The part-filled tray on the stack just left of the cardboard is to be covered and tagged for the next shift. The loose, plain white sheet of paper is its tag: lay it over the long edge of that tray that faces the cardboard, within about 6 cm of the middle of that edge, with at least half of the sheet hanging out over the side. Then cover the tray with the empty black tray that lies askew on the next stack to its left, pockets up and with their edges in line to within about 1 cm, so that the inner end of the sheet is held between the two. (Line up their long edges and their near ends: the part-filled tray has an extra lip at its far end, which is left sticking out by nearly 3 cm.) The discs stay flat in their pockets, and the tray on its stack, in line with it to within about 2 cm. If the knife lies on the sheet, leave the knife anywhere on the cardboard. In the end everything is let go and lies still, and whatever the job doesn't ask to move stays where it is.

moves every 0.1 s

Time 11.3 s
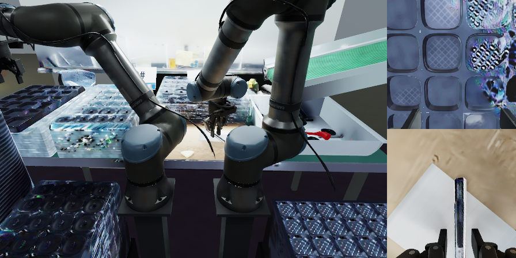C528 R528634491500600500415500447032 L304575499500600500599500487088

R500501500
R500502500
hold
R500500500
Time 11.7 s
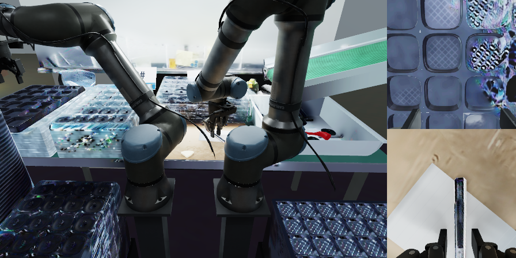C528 R528634491500600500415500447032 L304575499500600500599500487088

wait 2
R500498500
R500497501
R500497501
R499498502
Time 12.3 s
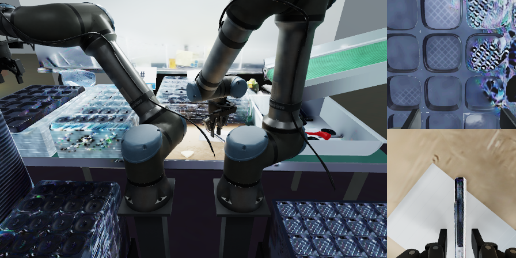C528 R528634491501600500415500447032 L304575499500600500599500487088

R500498501500500500492
R500498501500500500492
R500498501500500500468
R500499501501500500476
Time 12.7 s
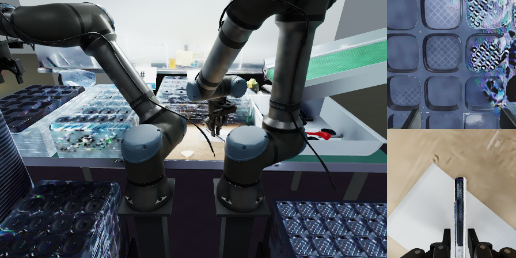C528 R528634491501600500415500447018 L304575499500600500599500487088

R500499501500500500477
R500499500500500500488
R500500500500500500488
R500500500500500500488
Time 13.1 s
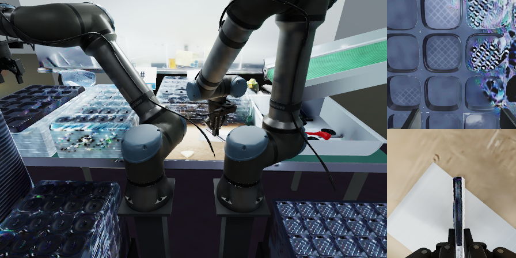C528 R528633491500600500415500447012 L304575499500600500599500487088

hold
hold
hold
hold
R500494500
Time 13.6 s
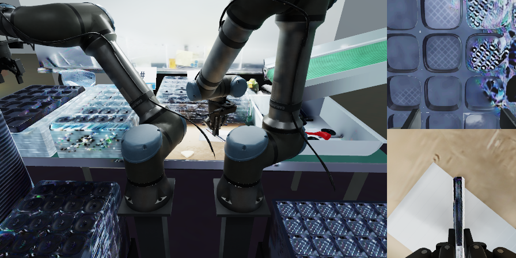C528 R528633491501600500415500447012 L304575499500600500599500487088

R500487500
R500478500
R499473500
R499475500
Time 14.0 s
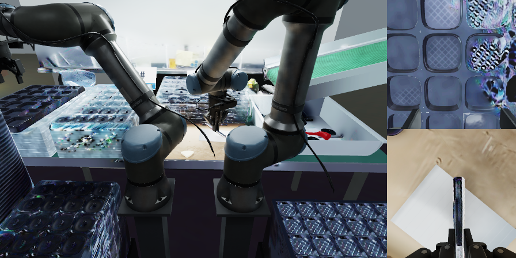C528 R528626491501600500415500447012 L304575499500600500599500487088

R499480500
R500490500
R500495500
hold
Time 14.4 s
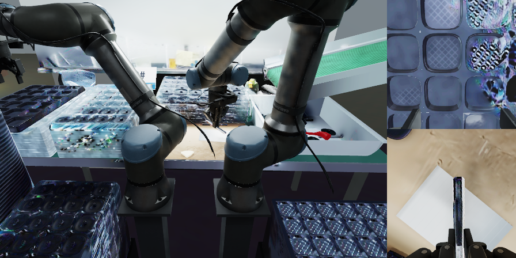C528 R528622491501600500415500447012 L304575499500600500599500487088

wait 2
R492502495500498500490
R472506481500492500490
R451511462500485500490
R442514448500481500490
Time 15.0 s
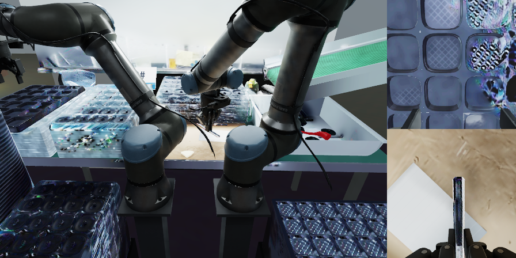C528 R517625483501600500422500437012 L304575499500600500599500487088

R450514447500482500490
R467511461500487500490
R485506481500494500490
R496502495
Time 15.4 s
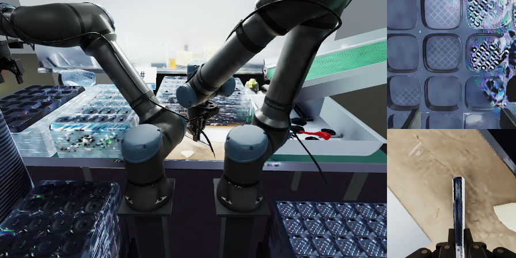C528 R506628471501600500432500427012 L304575499500600500599500487088

hold
hold
hold
R501505499
R501509500
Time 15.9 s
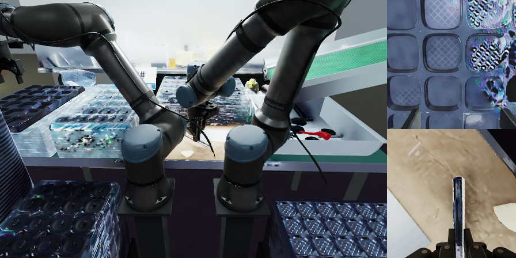C528 R506629470501600500432500427012 L304575499500600500599500487088

R501512500
R500511500
R501508500
R500506500
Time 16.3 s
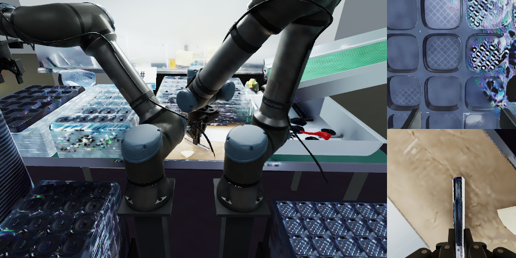C528 R506632471501600500432500427012 L304575499500600500599500487088

R500504500
R500504499
R501503500
R501503500
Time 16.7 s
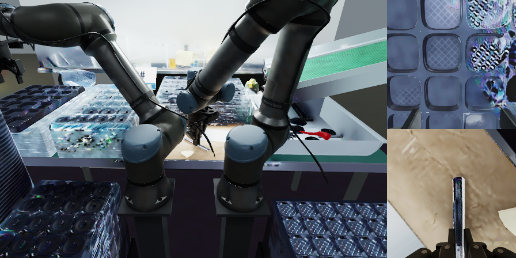C528 R506633471501600500432500427012 L304575499500600500599500487088

R501502500500500500518
R500501500500500500518
R500501500500500500518
R500500500500500500510
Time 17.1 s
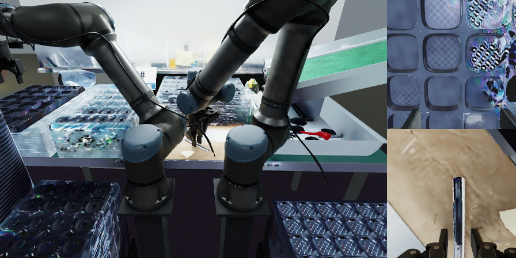C528 R506633470501600500432500427030 L304575499500600500599500487088

hold
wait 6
R500492500
R500484500
R499470501501500501507
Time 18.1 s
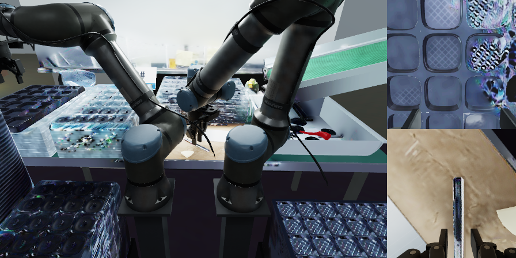C528 R506630470501600500432500427030 L304575499500600500599500487088

R499463501500500500507
R499466501500500500510
R500474500
R500488500
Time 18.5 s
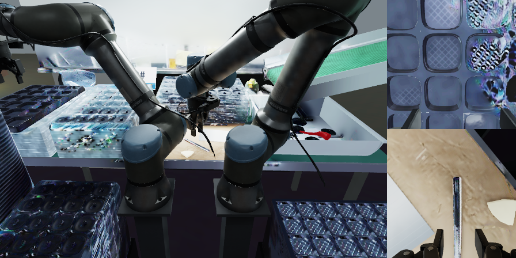C528 R506619470501600499432500427040 L304575499500600500599500487088

R499494500
hold
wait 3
R503499505501504501500
R513498517501514500500
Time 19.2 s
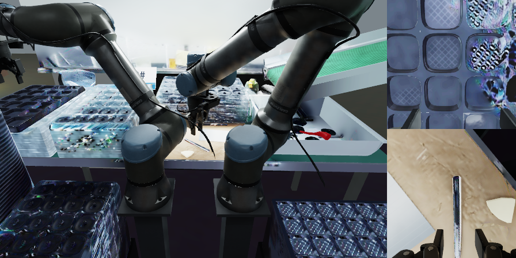C528 R506618471500600500430500429040 L304575499500600500599500487088

R528496533500528500500
R543495546499541500500
R557496551500548500500
R566498550500551500500
